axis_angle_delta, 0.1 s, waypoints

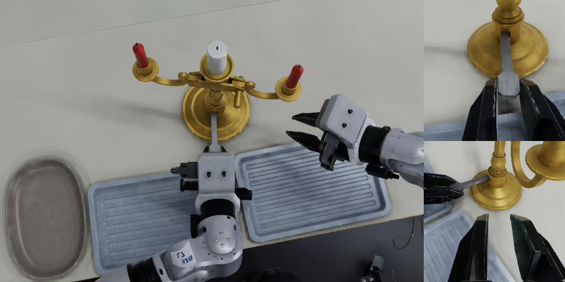R 305 -104 105, 49 71 -51, 82 -57 0, 20. L 305 14 33, 87 -13 -48, -16 -99 -1, 18. Camera 142 50 822, 22 -4 -97, -19 -98 0

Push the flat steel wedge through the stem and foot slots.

right position: 0.0 0.0 0.0; rotation: 0.55 -0.22 0.81 0.7; gripper: 2.0
left position: 0.2 -0.2 0.2; rotation: -0.69 -0.72 0.06 0.5; gripper: 0.5
